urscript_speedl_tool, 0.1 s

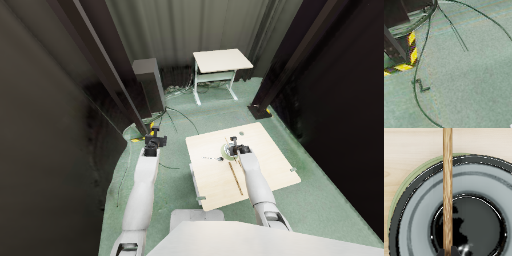R 328 914 425, -9 87 48, 98 -1 22, 5. L -234 725 432, -9 61 79, 99 15 0, 89. Base. Camera 999, 0 82 57, 100 -1 0

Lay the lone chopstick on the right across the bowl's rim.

speedl(in_tool([0.004, -0.008, 0.003, 0.00, 0.00, 0.00]), a=5) # right
rq_move(255) # right
speedl(in_tool([0.000, 0.000, 0.000, 0.00, 0.00, 0.00]), a=5) # left
rq_move(2) # left
set_base([0.000, 0.000, 0.00])
